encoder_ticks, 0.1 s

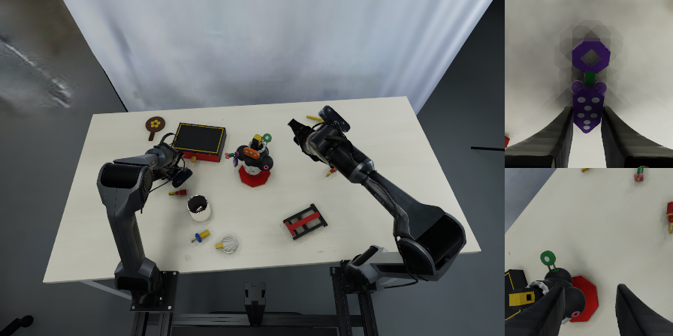R joints 35 78 -70 -22 58 89, 316 -170 278, 59 -3 -80, -60 -68 -42, 37. L joints -7 117 -63 31 32 99, 400 308 18, 24 25 -94, -73 69 0, 19. Camera -161 4 934, 53 -2 -85, -5 -100 -1
2446,2938,1256,1792,2712,3056,37,1968,3383,1333,2402,2411,3178,19

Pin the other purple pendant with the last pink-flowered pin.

2446,2938,1256,1792,2712,3056,37,1968,3340,1312,2361,2468,3232,6
